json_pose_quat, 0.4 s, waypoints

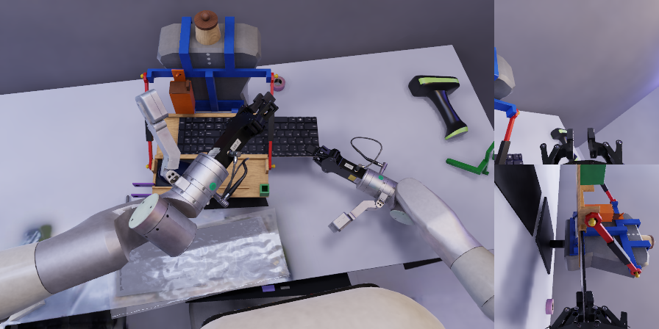R 434 -199 98, 69 72 1, -1 0 100, 5. L 430 -67 363, 67 -74 3, -49 -42 76, 19. Camera 124 29 848, 38 -9 -92, -22 -98 0
{"right": {"position": [0.434, -0.199, 0.098], "rotation": [0.267, 0.258, 0.654, 0.659], "gripper": 0.005}, "left": {"position": [0.430, -0.067, 0.363], "rotation": [0.541, 0.695, 0.013, 0.474], "gripper": 0.019}}

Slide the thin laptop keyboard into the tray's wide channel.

{"right": {"position": [0.437, -0.186, 0.099], "rotation": [0.272, 0.254, 0.655, 0.657], "gripper": 0.002}, "left": {"position": [0.430, -0.067, 0.364], "rotation": [0.541, 0.695, 0.015, 0.474], "gripper": 0.020}}
